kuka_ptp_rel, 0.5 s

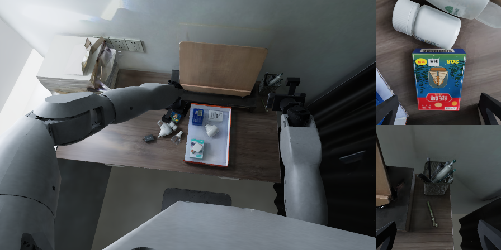R joints 6 -8 -1 97 0 -39 -1, 595 -297 234, 79 -10 -61, -1 -99 15, 89. L joints 50 30 -94 -60 -81 -47 23, 559 172 45, 0 -1 -100, 32 95 0, 87. Torso joints -61. Base. Head 5 69. Camera 155 64 945, 35 4 -94, 10 -99 -1

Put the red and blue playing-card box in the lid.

L: PTP_REL {A1 -0.61, A2 -0.59, A3 -0.41, A4 0.95, A5 -0.38, A6 0.83, A7 -0.36}
L: GRIP(87.7)
